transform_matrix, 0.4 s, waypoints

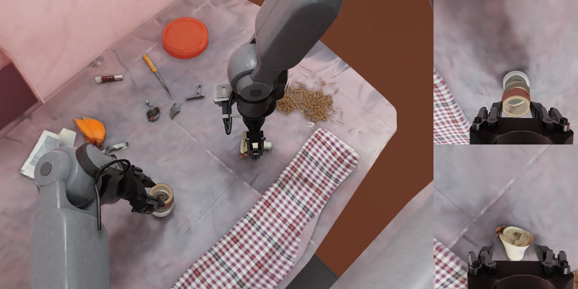R 401 -221 20, -5 -5 -100, 75 -66 0, 72. L 443 35 68, -10 -39 -92, 96 -26 1, 48. Camera 116 171 968, 33 -31 -89, -69 -73 0
right matrix: 0.658 0.751 -0.054 0.401 0.750 -0.660 -0.054 -0.221 -0.076 -0.005 -0.997 0.020; gripper: 0.072
left matrix: 0.245 0.965 -0.099 0.443 0.882 -0.264 -0.391 0.035 -0.403 0.008 -0.915 0.068; gripper: 0.048

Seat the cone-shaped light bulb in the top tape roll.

right matrix: 0.663 0.747 -0.055 0.401 0.744 -0.665 -0.060 -0.220 -0.081 -0.001 -0.997 0.020; gripper: 0.000
left matrix: 0.240 0.965 -0.104 0.442 0.883 -0.261 -0.389 0.036 -0.403 0.001 -0.915 0.068; gripper: 0.072
